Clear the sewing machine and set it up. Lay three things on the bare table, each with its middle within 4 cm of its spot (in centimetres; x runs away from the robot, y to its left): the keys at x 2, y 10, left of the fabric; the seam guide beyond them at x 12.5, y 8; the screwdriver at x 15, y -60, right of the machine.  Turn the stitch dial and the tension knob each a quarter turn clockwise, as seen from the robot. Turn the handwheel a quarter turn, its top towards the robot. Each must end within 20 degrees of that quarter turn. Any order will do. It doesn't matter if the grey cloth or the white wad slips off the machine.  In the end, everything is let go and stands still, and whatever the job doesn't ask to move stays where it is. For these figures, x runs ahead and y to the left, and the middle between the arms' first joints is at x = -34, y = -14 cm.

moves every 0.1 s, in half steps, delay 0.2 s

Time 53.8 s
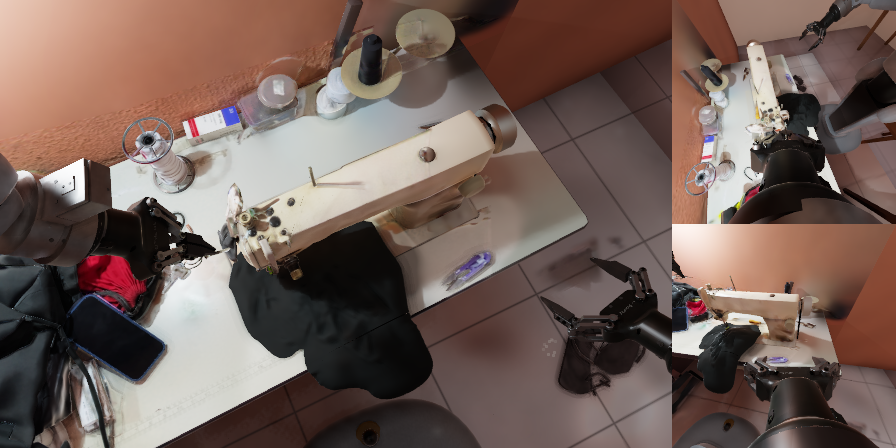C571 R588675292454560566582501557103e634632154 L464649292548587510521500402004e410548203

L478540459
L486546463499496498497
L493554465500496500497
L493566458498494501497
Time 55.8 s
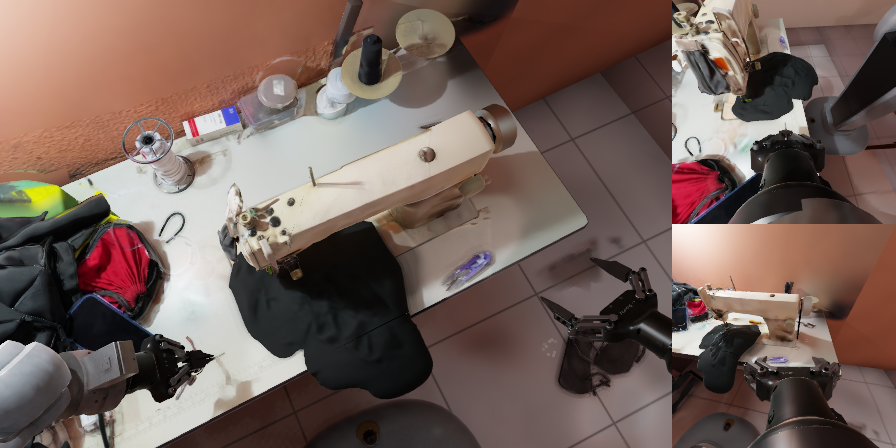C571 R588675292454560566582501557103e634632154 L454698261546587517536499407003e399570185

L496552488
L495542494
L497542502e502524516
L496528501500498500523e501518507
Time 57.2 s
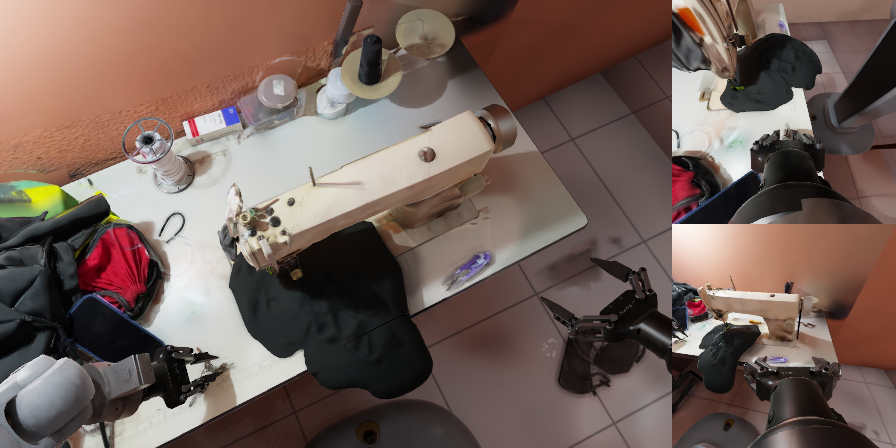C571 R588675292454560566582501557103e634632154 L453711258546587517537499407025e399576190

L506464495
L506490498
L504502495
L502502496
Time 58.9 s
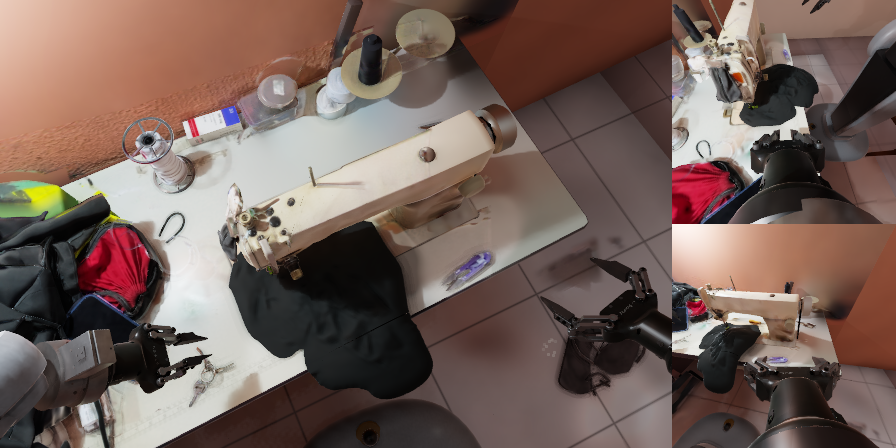C571 R588675292454560566582501557103e634632154 L454687265552583519536498407025e398569182

L492414575507498489514
L496418579508498491514
L506426586507498492510
L516430596505498491500
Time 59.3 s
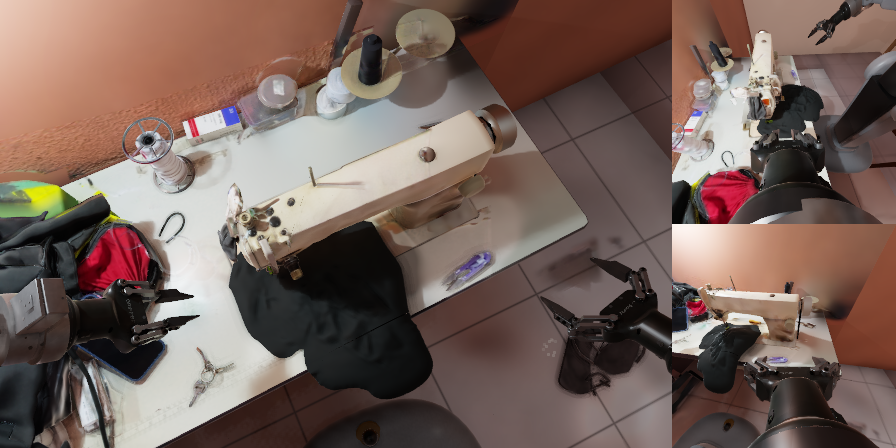C571 R588675292454560566582501557103e634632154 L453672277558578522537498407029e399566184

L516452576504500492500
L506474551
L503486533502498499500
L506484528e503506513
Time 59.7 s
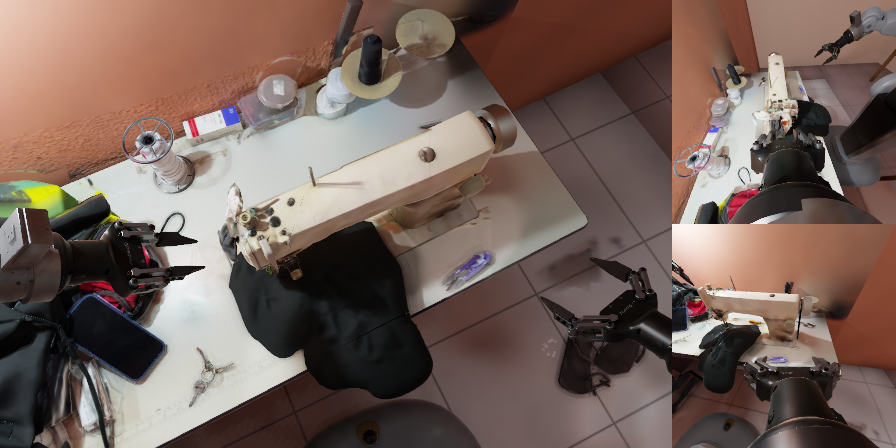C571 R588675292454560566582501557103e634632154 L456658294563574525537499407039e402563195

L504486522503500498500e500508510
L503488518
L502492516
L504490515
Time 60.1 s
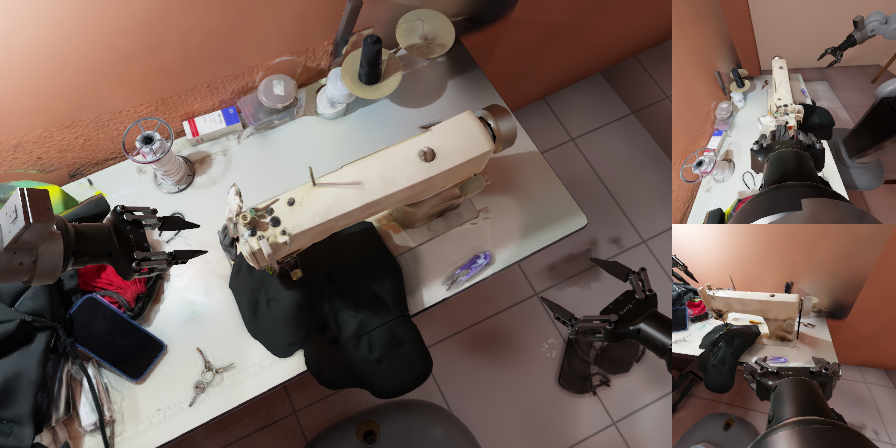C571 R588675292454560566582501557103e634632154 L457656299564573526538500407039e403564198

L504490512500500497500
L503492513
L503494513
L503492510
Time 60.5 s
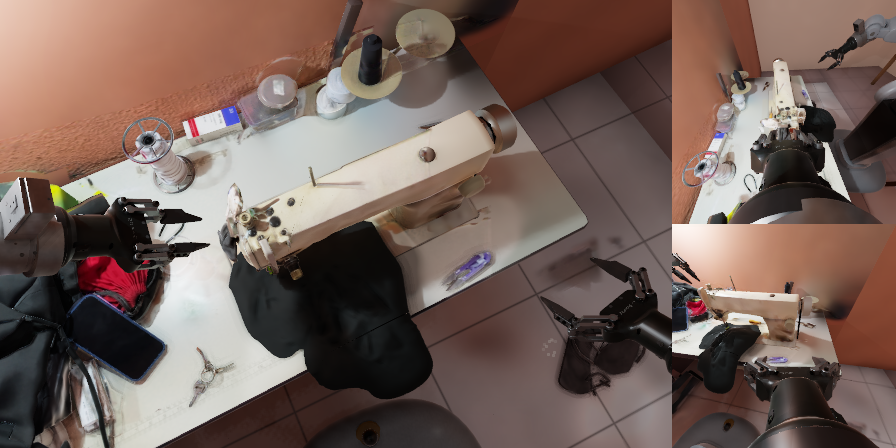C571 R588675292454560566582501557103e634632154 L458655301565572526538499407039e403564200

L501494504
L500496503
L500496503
L500496503
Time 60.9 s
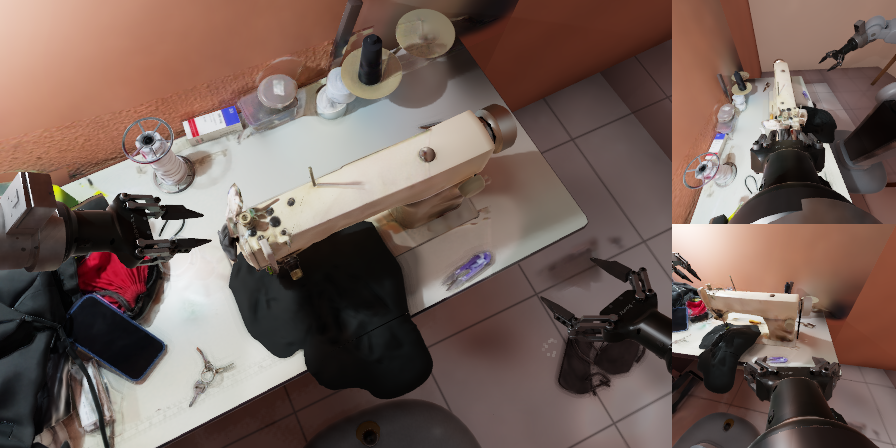C571 R588675292454560566582501557103e634632154 L459655302565572526538499407039e404564201

L500496503
L500496503
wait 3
L517520509
L536542517500498500500
L536542510
L525528503
L519520505
L514514502499500498461
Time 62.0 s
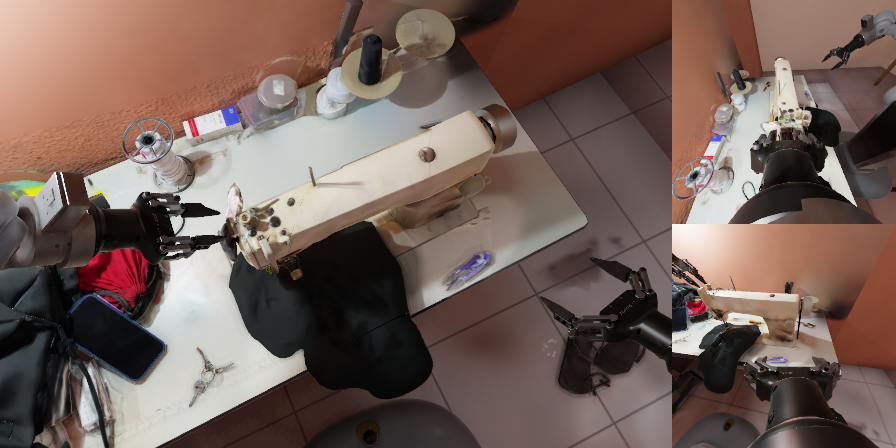C571 R588675292454560566582501557103e634632154 L464660305564572527539500408039e405566205

L507506499499500498461
L500502503502500499473
L500502503502500499473
L500502503500500500473
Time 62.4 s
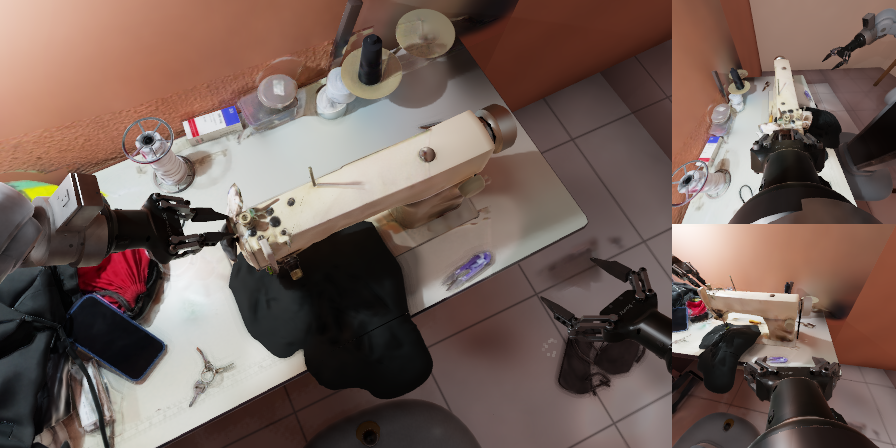C571 R588675292454560566582501557103e634632154 L466662305565571526538499408028e406566207

L488486497
L475470494
L467458490
L467462490
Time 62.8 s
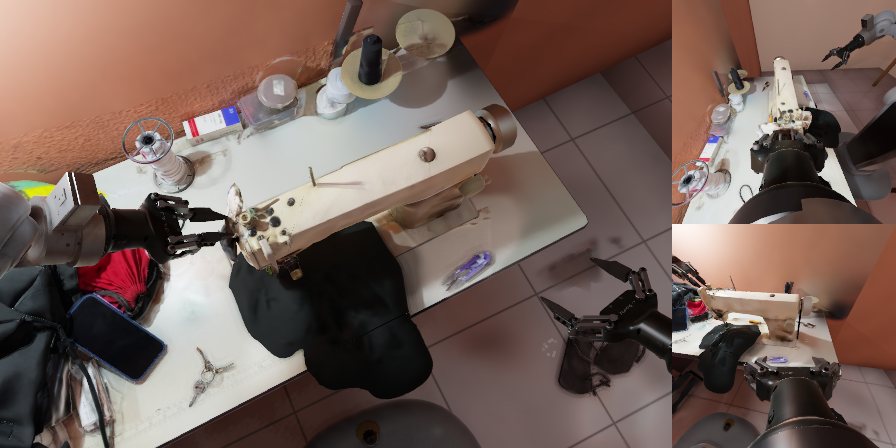C571 R588675292454560566582501557103e634632154 L464661305565571526538499408028e405566206

L479480493
L492496499
L498504497
L498502497
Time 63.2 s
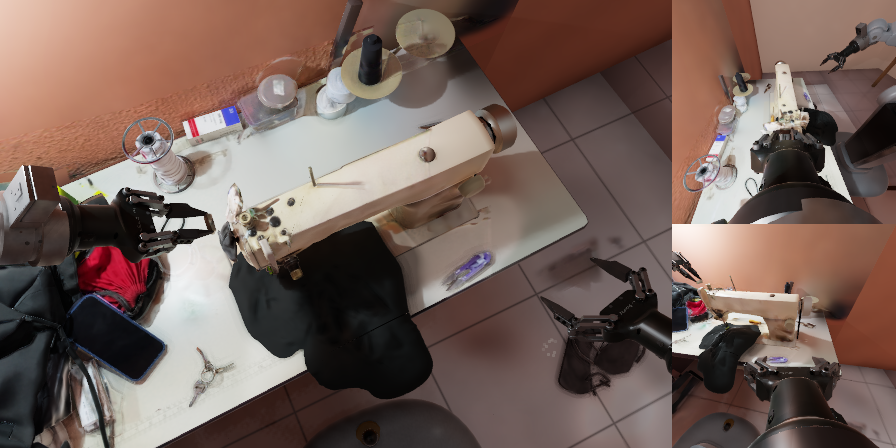C571 R588675292454560566582501557103e634632154 L460654304565571526538499408028e404564202

L500502497
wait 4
L487514477496492505490
L473530455491484512490
L473538440487482513490
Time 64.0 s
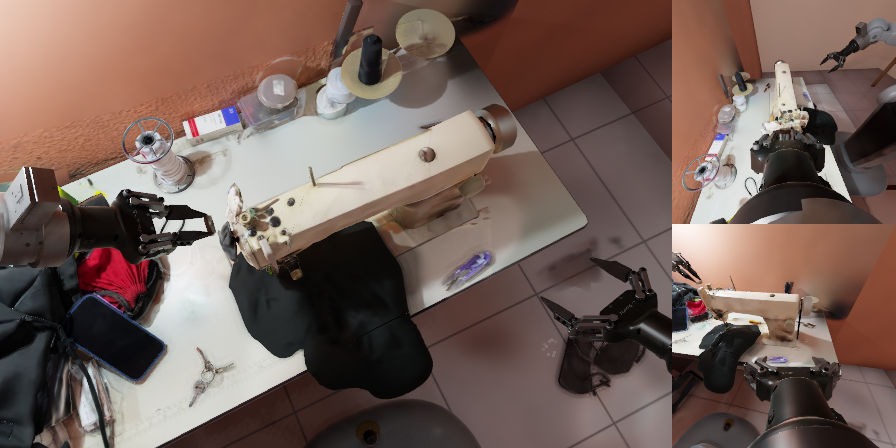C571 R588675292454560566582501557103e634632154 L459655303564572527540499408028e404564201

L493520462492490506490
L495526468493490508490
L482542463491484512490
L482552453489484511490
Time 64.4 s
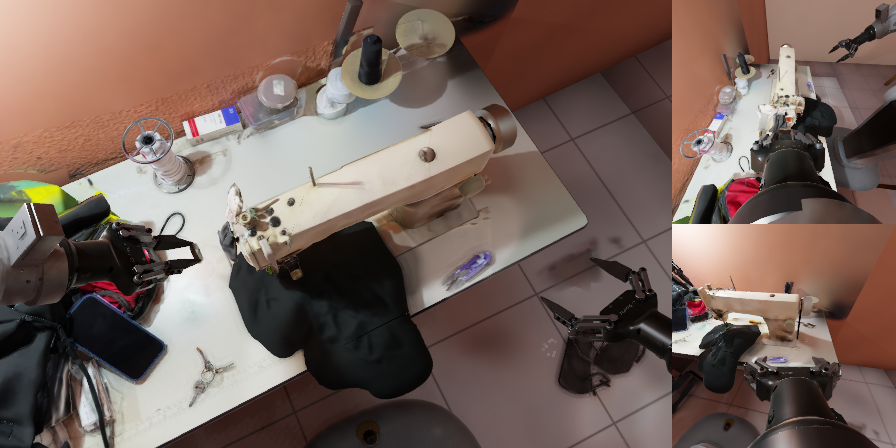C571 R588675292454560566582501557103e634632154 L454661295555578529550497413028e401563192

L488554461485480514490
L491556469483474518490
L496562472483474518490
L498568474483476518490
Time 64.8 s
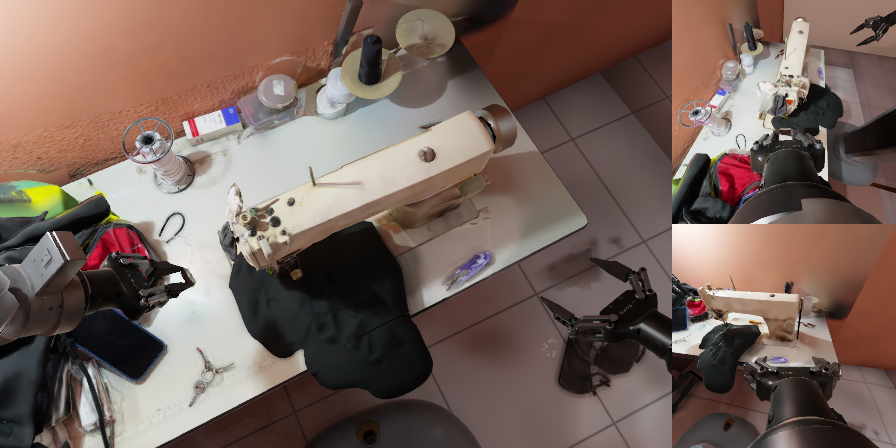C571 R588675292454560566582501557103e634632154 L449670288544585529561496421028e400564188

L501546482487486510490
L502544486487486510490e515484542
L491558489487476515490e523482558
L493548485490484513490
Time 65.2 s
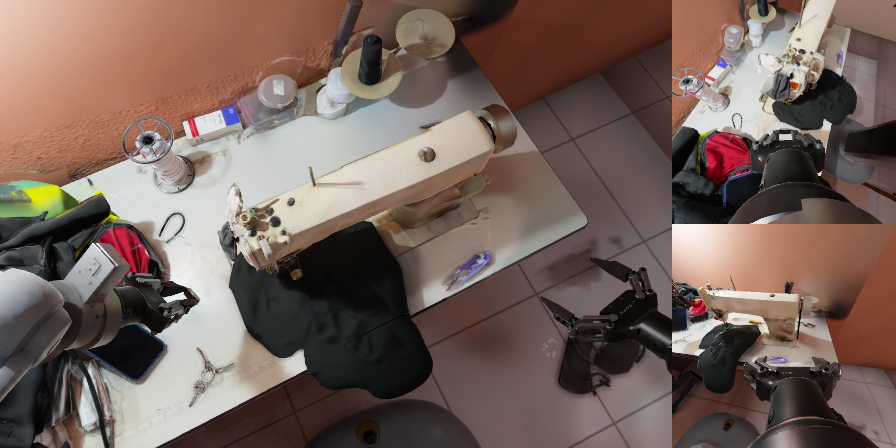C571 R588675292454560566582501557103e634632154 L448683284528593525575495434028e401564192

L497550482487484513490
L495562486483476518490e530498571
L499572488489486511490e531500572
L494572492
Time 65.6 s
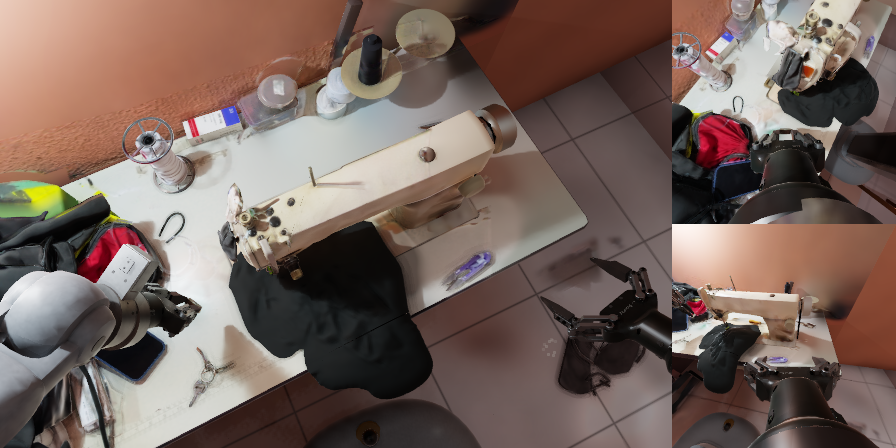C571 R588675292454560566582501557103e634632154 L446694281514597520585499448028e405563202

L487576490
L494556495e519510538
L496544498e525500542
L494542502
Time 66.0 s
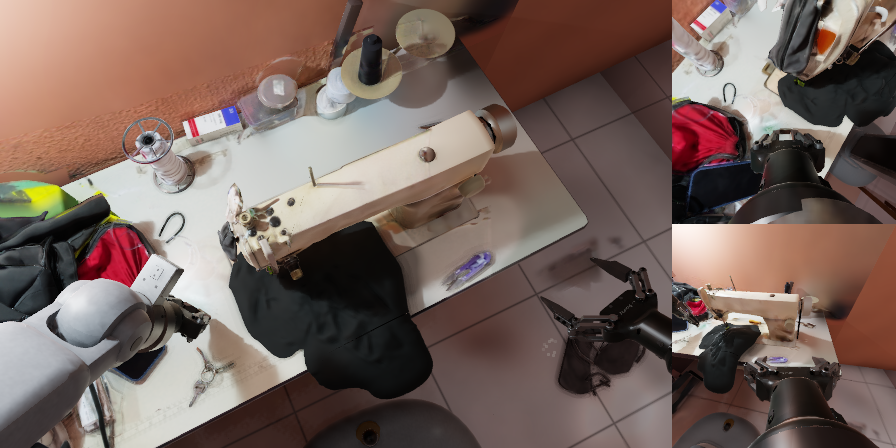C571 R588675292454560566582501557103e634632154 L446708280510598517587499451028e409566212

L494528499501500502515
L496510498500498500515
L500500503500500500512
hold
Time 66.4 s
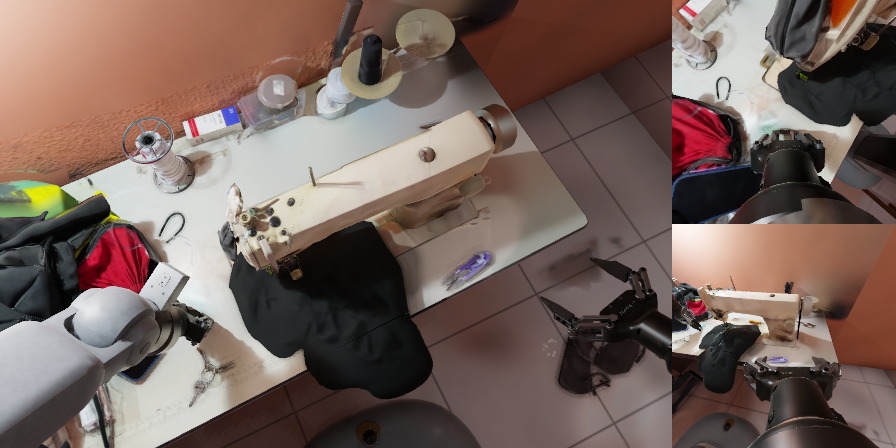C571 R588675292454560566582501557103e634632154 L445715279510598517587500451033e411567218

hold
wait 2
L504476499
L506452498
L509440498e512442493
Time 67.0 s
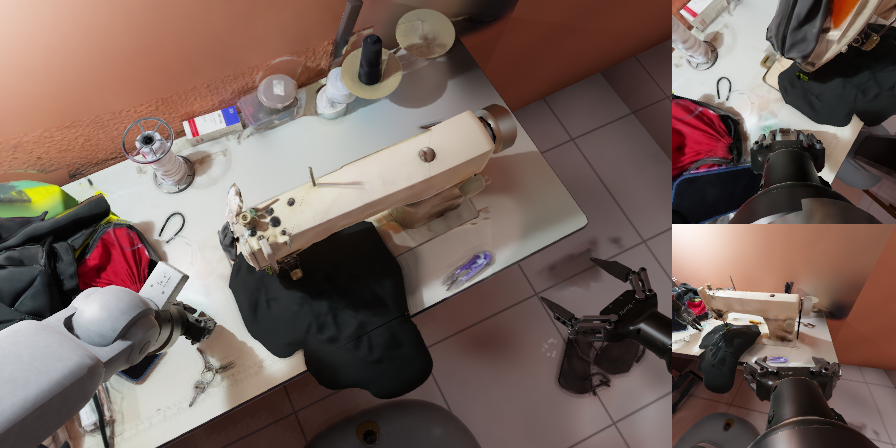C571 R588675292454560566582501557103e634632154 L445714279509598517587500451041e412566217

L511442494e518436497
L506466495
L502490493
L501502492
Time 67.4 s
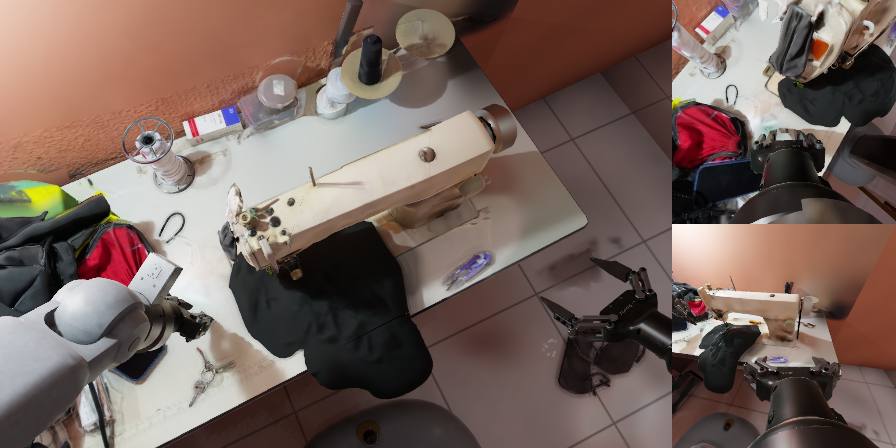C571 R588675292454560566582501557103e634632154 L446703280510598518587500451041e413558216

L502502496
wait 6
L509492498503490488500
L519484498506480475500
L523480500505476471500
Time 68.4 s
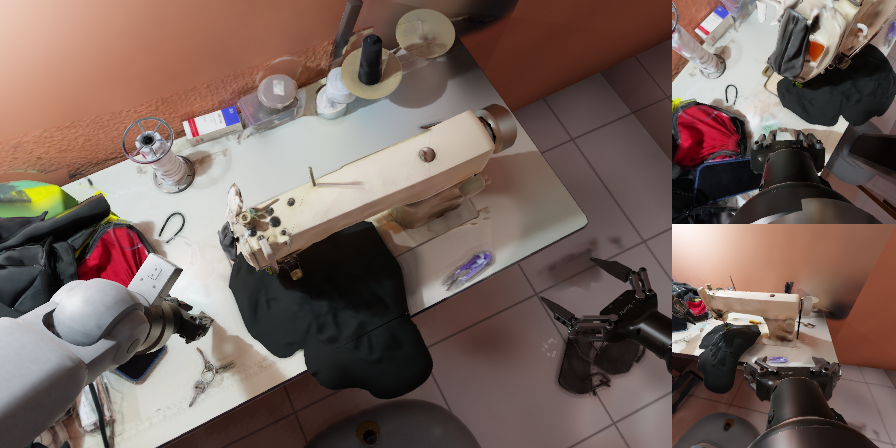C571 R588675292454560566582501557103e634632154 L447703279511598518588499452041e413557214

L525478503505476471500e481504462
L525476503507476469500e481504462
L520480500507478469500
L522482498505478471500
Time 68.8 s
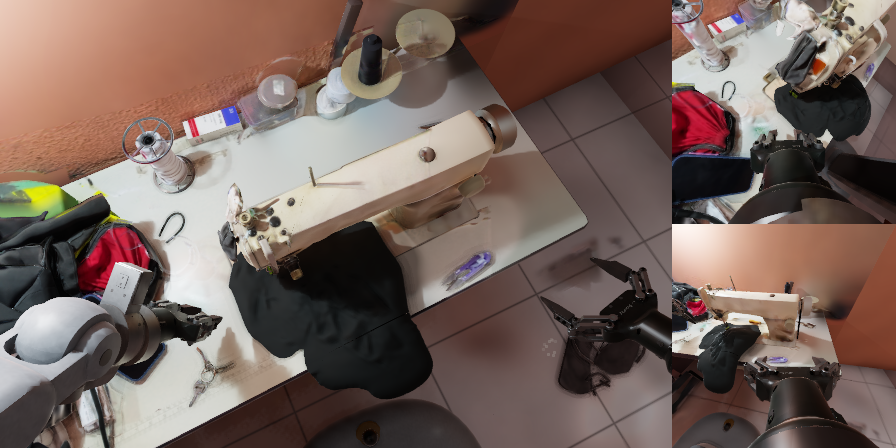C571 R588675292454560566582501557103e634632154 L452699279528593525592481467041e407559206

L522482498505476471500
L526478500507476469500
L524480499507478469500
L526480500505478471500
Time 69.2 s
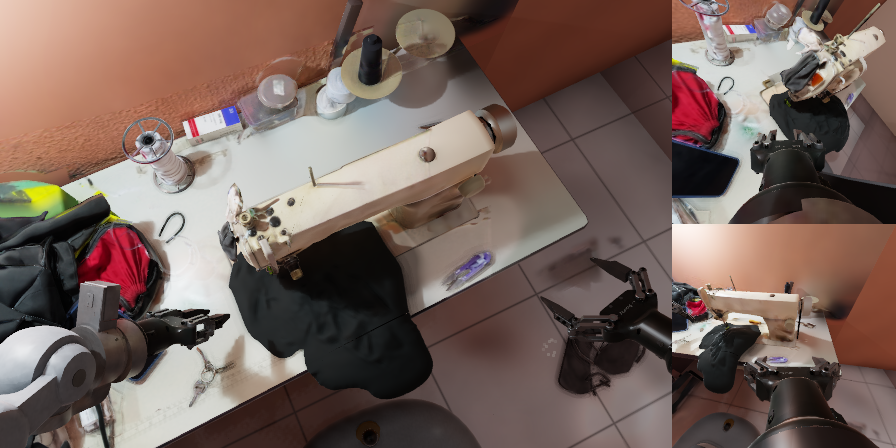C571 R588675292454560566582501557103e634632154 L456694279542584534591462482041e403563196

L523482500505476471500
L524482502507476469500
L524484502507478469500
L524486502505478471500
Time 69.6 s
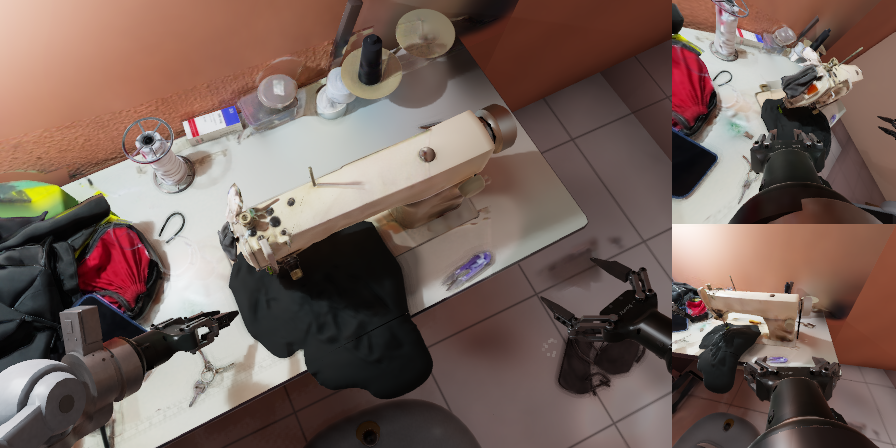C571 R588675292454560566582501557103e634632154 L461690279552572546582444495041e399569187

L522486503505478471500
L528484504505478471500e495536474
L532482505507476469500e495534481
L543482510507476469500
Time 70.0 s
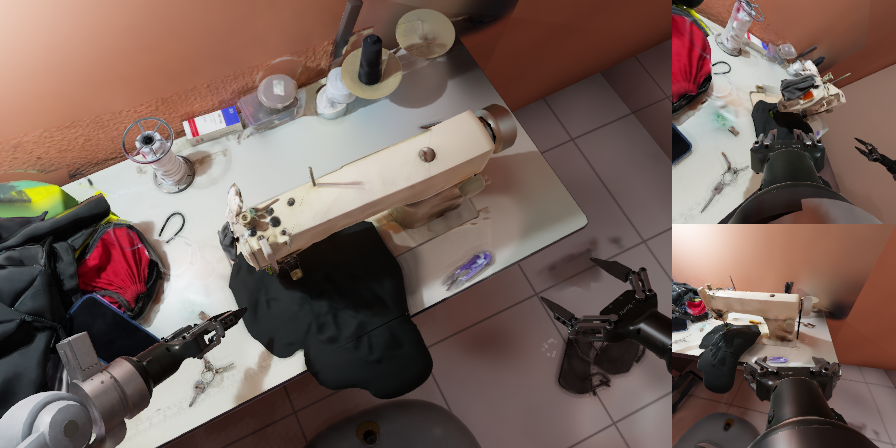C571 R588675292454560566582501557103e634632154 L465687280558558558568427505041e398575181

L549486510505478471500
L551486514507480469500
L549492515505480471500
L545498518505478471500
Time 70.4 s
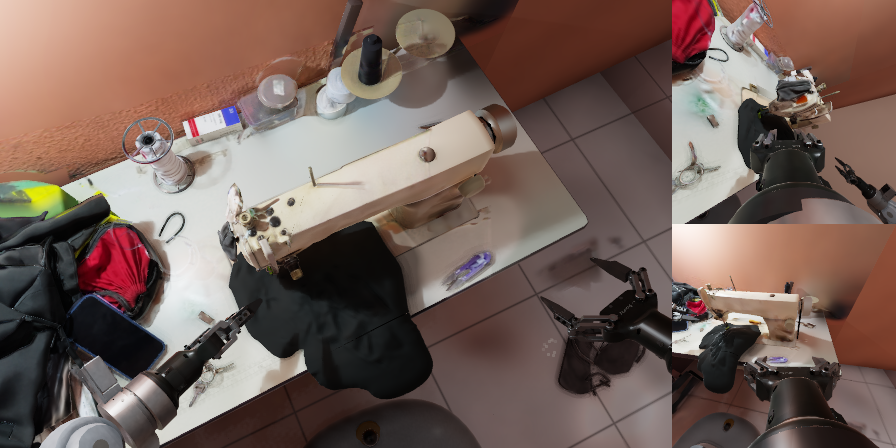C571 R588675292454560566582501557103e634632154 L473684283557542571549414512041e397582182

L547496522507478469500e515540565
L540504525504488482500e517524568
L530510525
L513508530
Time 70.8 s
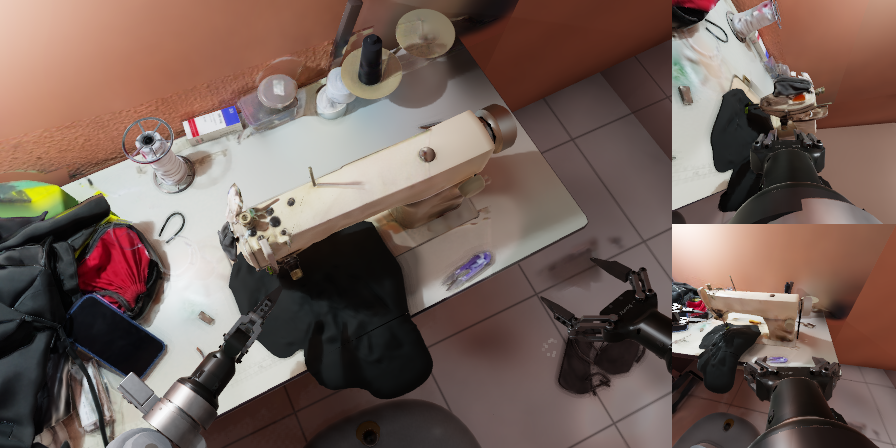C571 R588675292454560566582501557103e634632154 L482683287553528580528405515041e399590191

L512506526
L509504521500498500500
L506504518
L505502514e507502522
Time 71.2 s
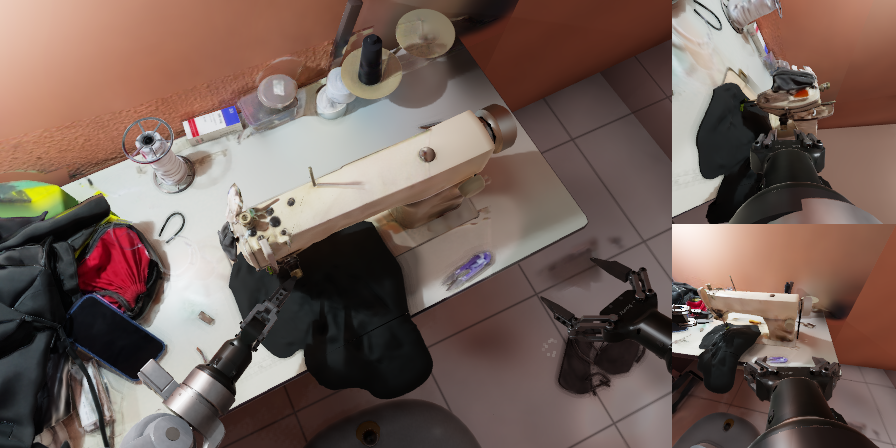C571 R588675292454560566582501557103e634632154 L486684291552527581527405515041e401592198

L504502512e507500522
L504500512
L501500512
L501500512
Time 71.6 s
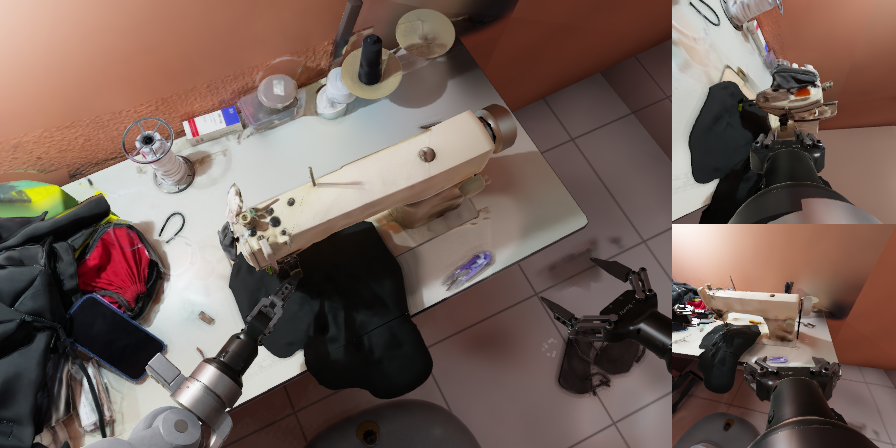C571 R588675292454560566582501557103e634632154 L488685293552527581526405515041e402592202

L501502512
L501502507502500499460
L498500504502498499460
L498500504501498502471
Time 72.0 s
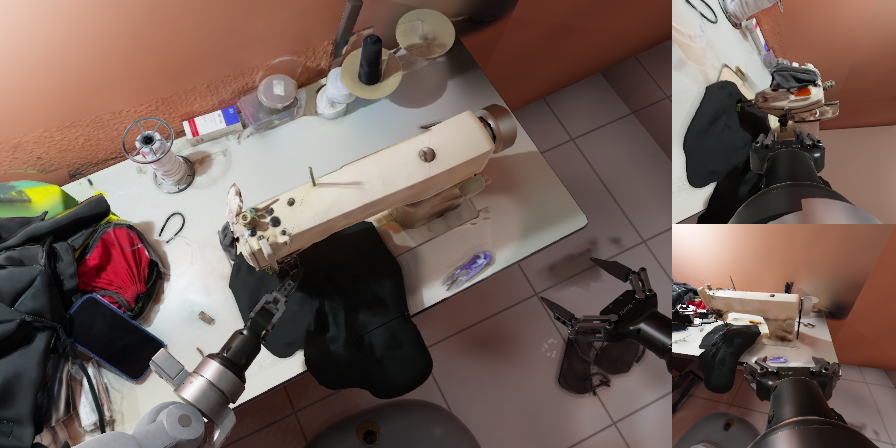C571 R588675292454560566582501557103e634632154 L489685295552527581526405515035e403593203

L499494506503500500482
L499494506502500499482
L499494506502500499482
L501494504
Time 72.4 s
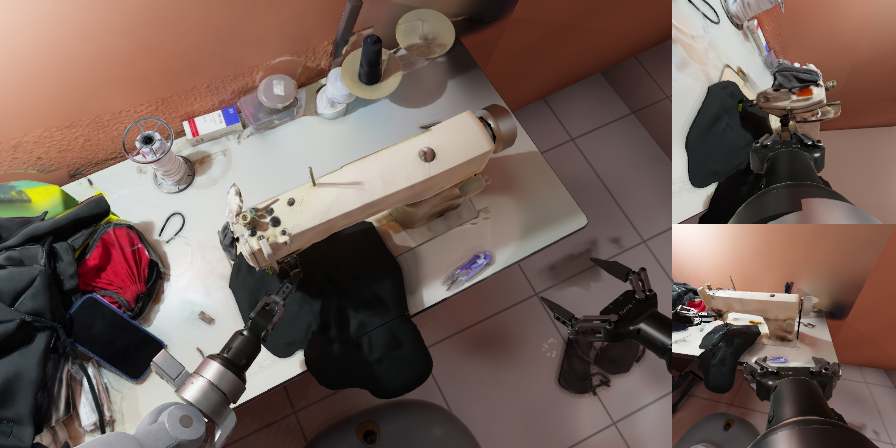C571 R588675292454560566582501557103e634632154 L488686295552527581526405515019e403593203

L501494504
L499494506
L499494506
L501494504
L501494504
L501494504
L501494504
L498496501499500506490
L497496500497500510490
L497496500493500518490
L497498500490500523490
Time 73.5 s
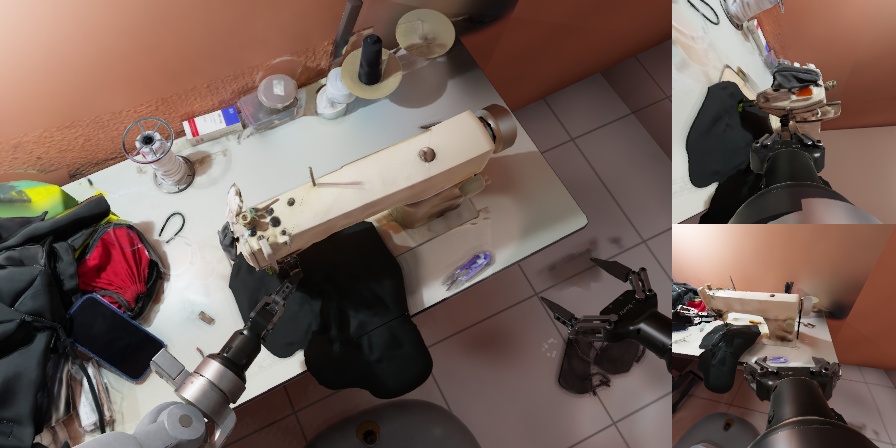C571 R588675292454560566582501557103e634632154 L488686295551529581528405516019e403592204

L497498500487500525490
L497498500486500528490e498464497
L497498500486500528490e499470496
L497498500486498528490
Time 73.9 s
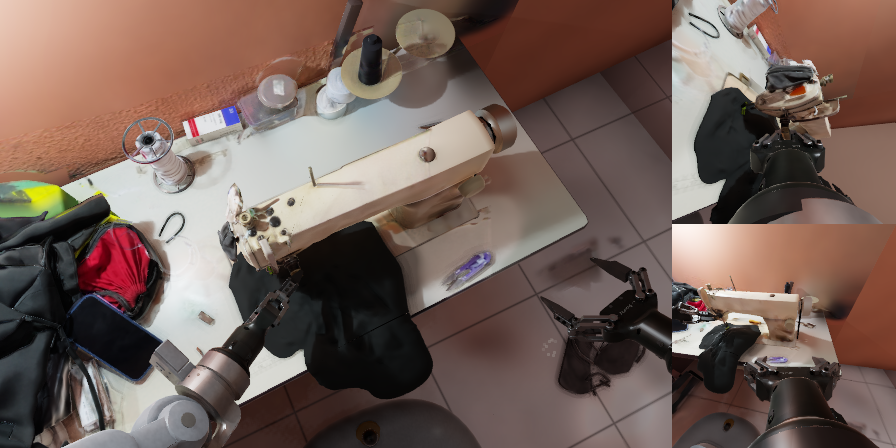C571 R588675292454560566582501557103e634632154 L488687295546544577544413523019e403584205

L497498500486498528490
L497498500488498527490e508478514
L496498498488500527490e506488511
L496498498485500527490
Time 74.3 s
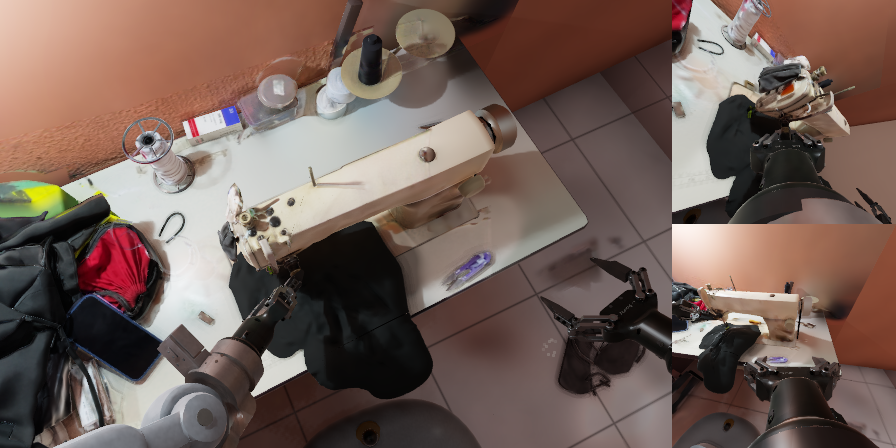C571 R588675292454560566582501557103e634632154 L488687295535560572560427532019e405577208

L496498498486498528490
L496498498486498528490e517490532
L496498498486500528490e515500526
L496498498486498528490
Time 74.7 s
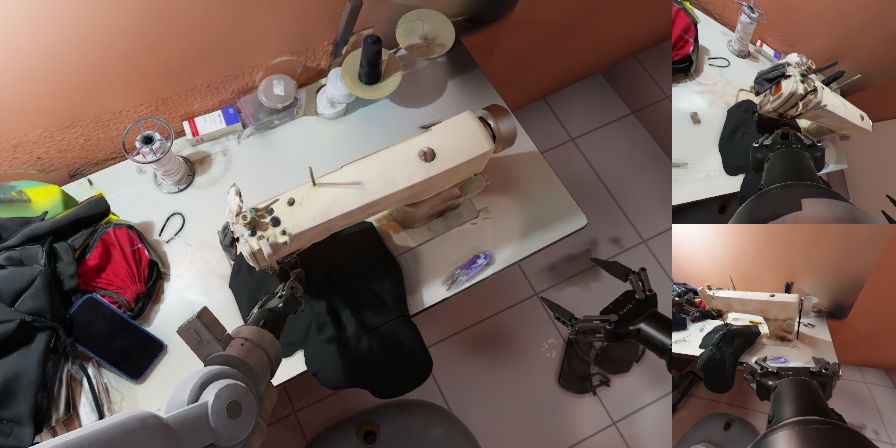C571 R588675292454560566582501557103e634632154 L488687295521573565574444538019e409573215

L496500498486498528490
L494500499486500528490e529498541
L494500499486500528490e525510536
L494500499485498527490
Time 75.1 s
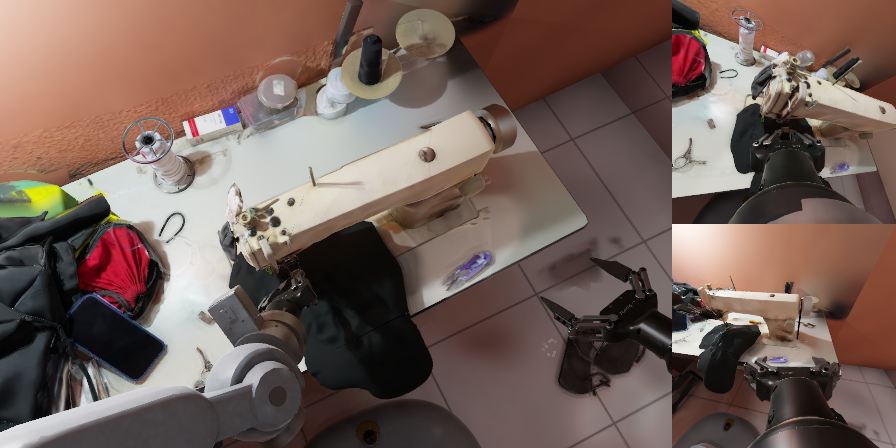C571 R588675292454560566582501557103e634632154 L488688295506582558583464543019e415571224

L494500499485498527490
L493500498486500528490e543508545
L493500498486500528490e540520542
L493500498486498528490
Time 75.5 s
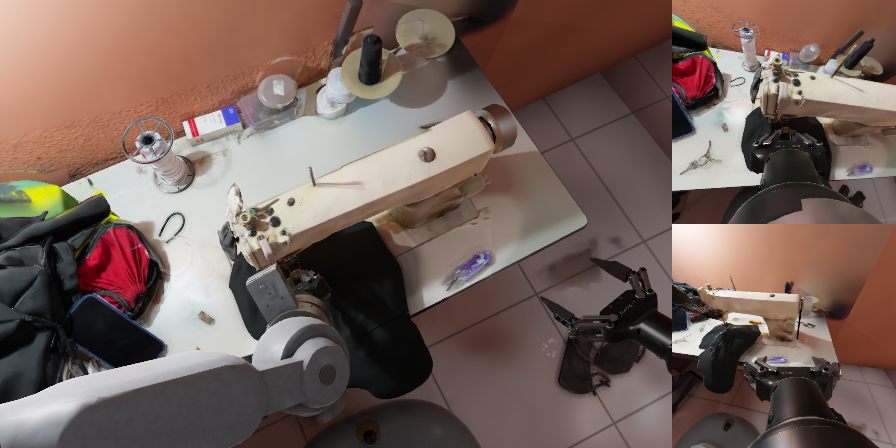C571 R588675292454560566582501557103e634632154 L488688294489586549588485545019e423571233

L493500498485498529490
L492500499485498529490
L492498499486498528490e554516537
L492498499486498528490e549524533
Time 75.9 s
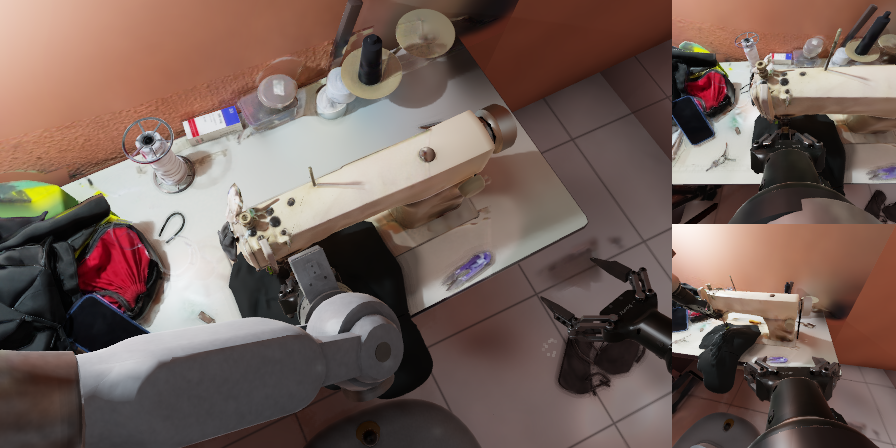C571 R588675292454560566582501557103e634632154 L487688294472587540589508545019e434572242

L492500499489498521490
L492500499494498515490
L493500498496498508490
L493500498
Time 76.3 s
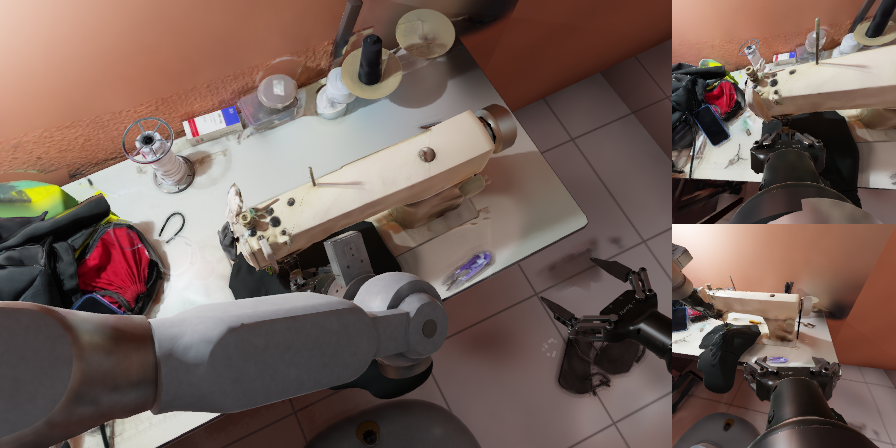C571 R588675292454560566582501557103e634632154 L487688294459584534586525544019e444575249

L493500498
L493500498
L493500498
L493500498
L493500498
L493500498
L494500499501500502520
L494500499501500502520
L494500499500500500517
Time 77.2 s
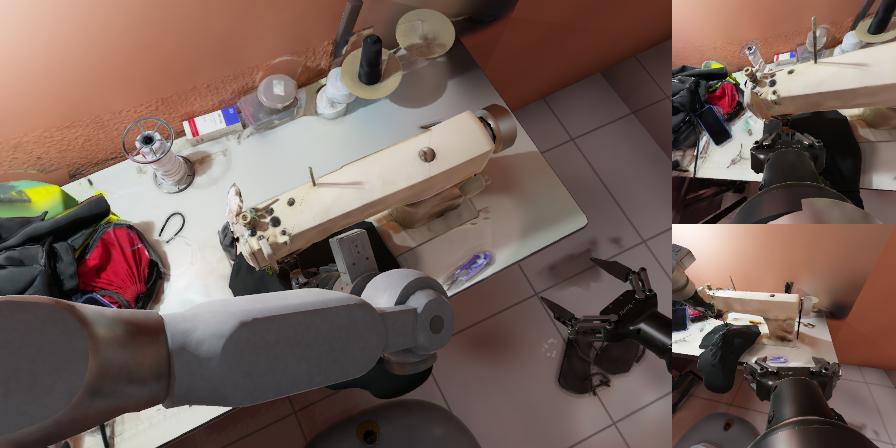C571 R588675292454560566582501557103e634632154 L487688294456584532585528544020e446575250

L503500500499500498505
L504500499
L506500501
hold
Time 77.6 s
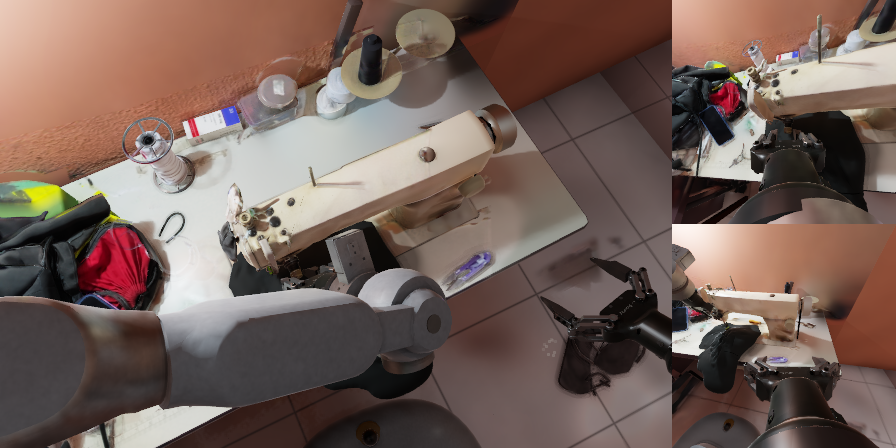C571 R588675292454560566582501557103e634632154 L486688294455583532585529544038e445575249

L513466485502502499500
L524430466
L509430460508514491500
L487452460513526485500
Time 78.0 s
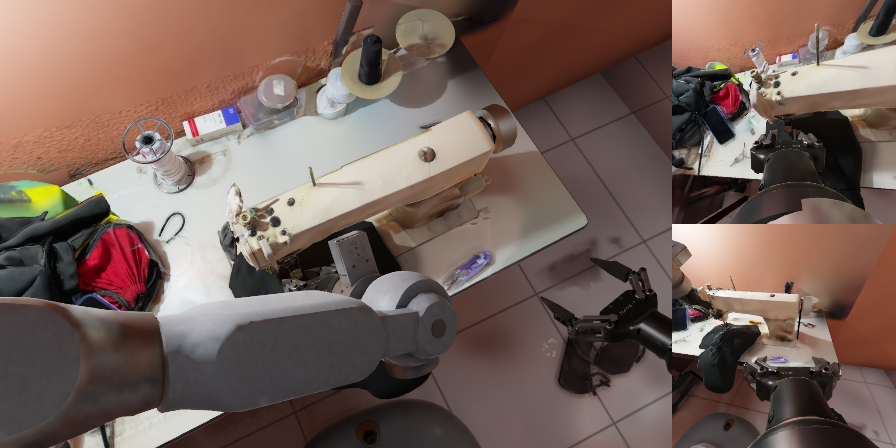C571 R588675292454560566582501557103e634632154 L487684292455583532585528545038e443572248

L464464447512530483500
L465464441511530484500
L461462439511528484500
L465462441512530483500e400462358
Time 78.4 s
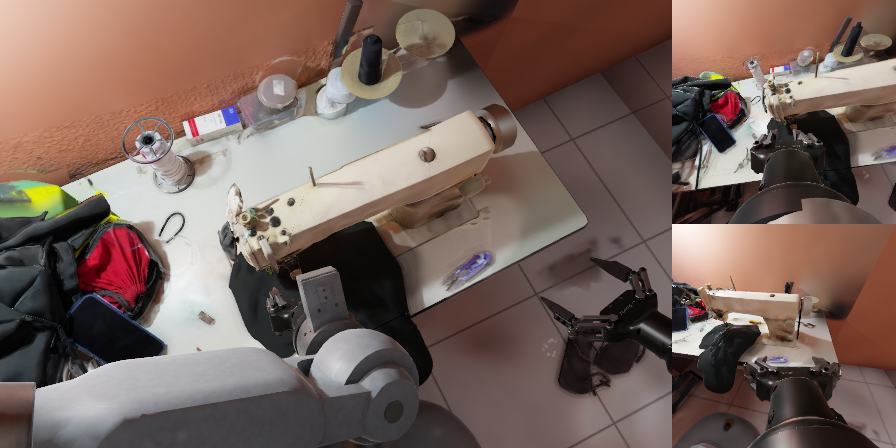C571 R588675292454560566582501557103e634632154 L484672286471583547594515532038e428563235

L478480459505516491500e447474412
L494498476
L502502496
hold
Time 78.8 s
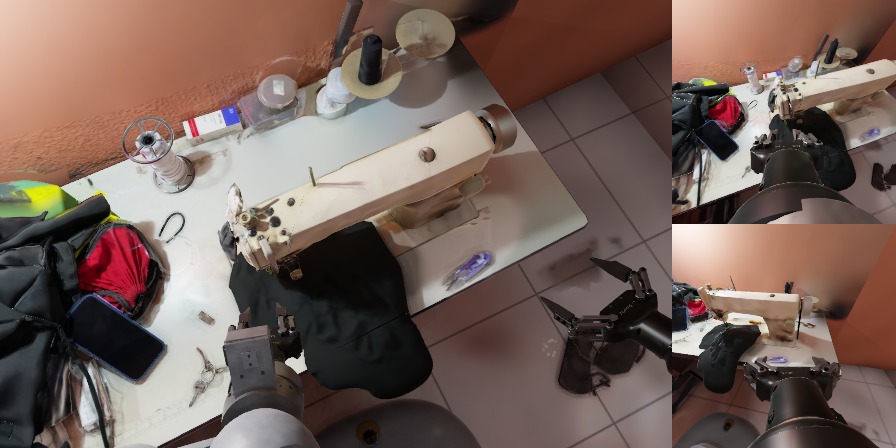C571 R588675292454560566582501557103e634632154 L478666278486581556598505518038e412557214

hold
hold
R472480519497486492460
R443458537493470485460
R422438550498462484460
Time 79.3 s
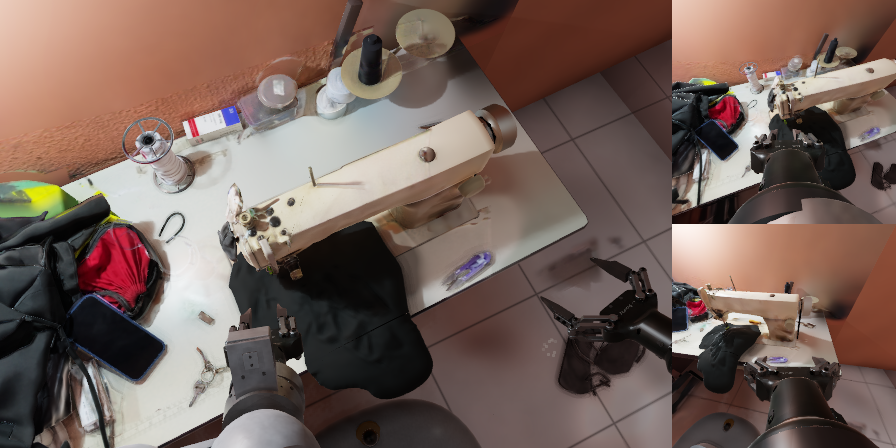C571 R588675292454561564582501558099e638630158 L478666277486582556598505518038e413557215

R427446546495462481469
R431458538492460476481e631316730
R435458543494462476490e569334723
R440464544495466481500
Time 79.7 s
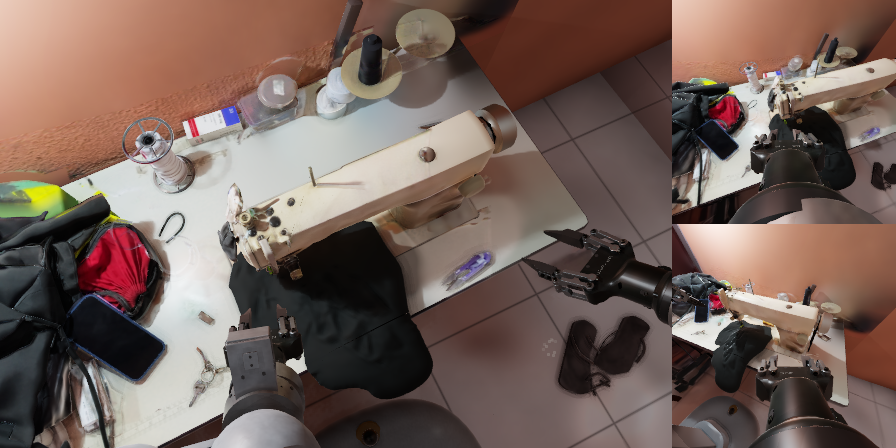C571 R573663301447569549566497575051e666613191 L478666277486582556598505518038e413557215

R446472542495470484500
R457478536495478486500
R454484536497476492500
R473494521498484497500
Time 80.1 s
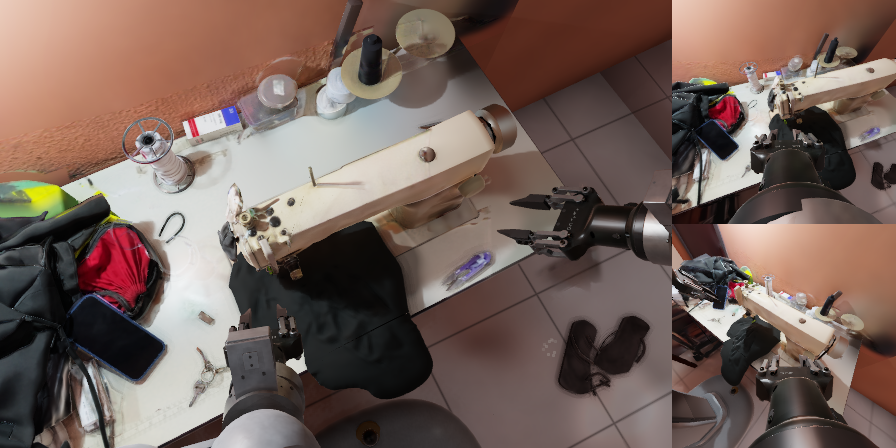C571 R561656309446577534546493588045e673588226 L478666277486582556598505518038e413557215

R494498515
hold
hold
hold
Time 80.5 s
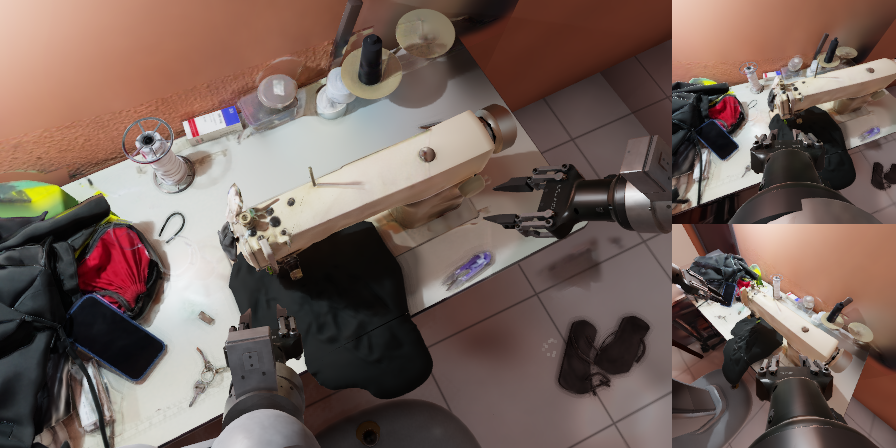C571 R557655312445578528538493592045e670584238 L478666277486582556598505518038e413557215

R482496516499484498500
R463492531499470498500
R457488549499466498500
R457490549496466498500
R456488552497466500500
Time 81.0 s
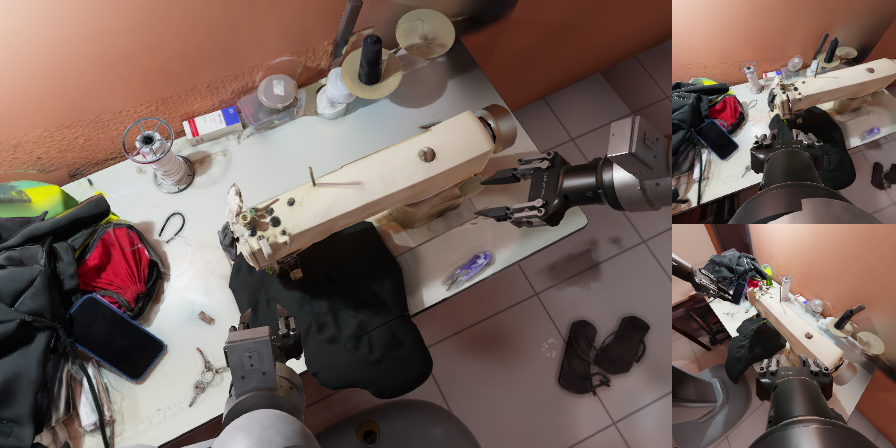C571 R552654315442579519523495597045e666583246 L478666277486582556598505518038e413557215

R458490550497464500500
R460492549498466497500
R457494549498466497500e421468584
R450494549498472497500e411468581
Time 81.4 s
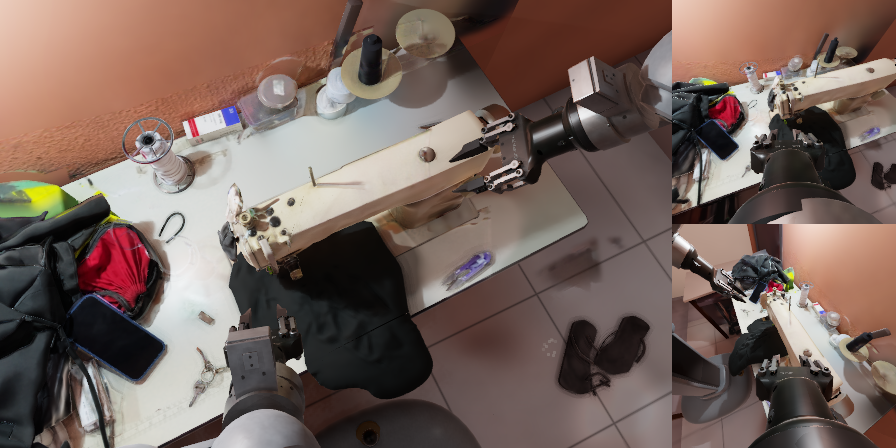C571 R543652322439579500496497600045e654580264 L478666277486582556598505518038e413557215

R448498553498478491500
R464498535501486494500
R461500535501494492500
R452504540500498487500
